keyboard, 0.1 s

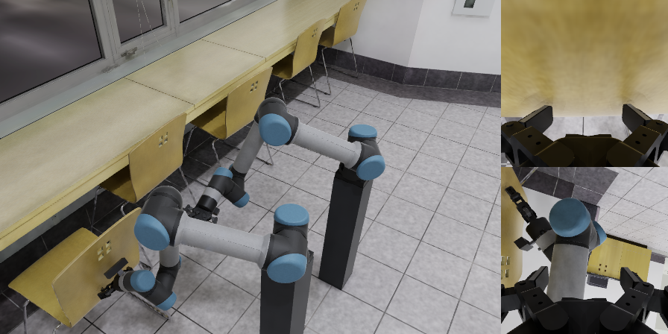R -233 1267 1184, -42 37 -83, 91 21 -36, 85. L -561 1443 1079, -65 62 44, 55 0 83, 85. Camera 1249, 0 62 78, 100 0 0

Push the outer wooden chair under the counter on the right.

L> a5 w3
